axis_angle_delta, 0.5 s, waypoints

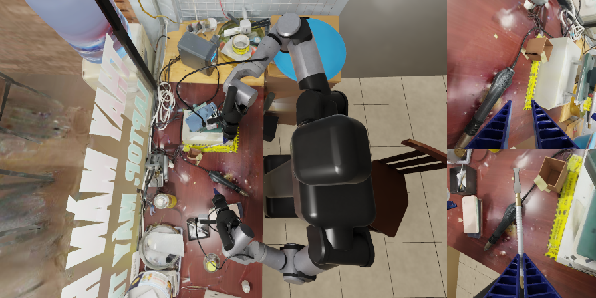R 314 -181 213, 27 46 -85, 18 -89 -43, 7. L 360 46 162, 35 -64 -68, 17 -67 72, 28. Camera 322 78 1220, 0 -22 -98, -100 2 0

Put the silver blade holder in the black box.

right position: 1.0 13.5 -6.4; rotation: 0.97 0.20 0.17 11.9; gripper: 0.0
left position: 0.0 0.0 0.0; gripper: 2.9
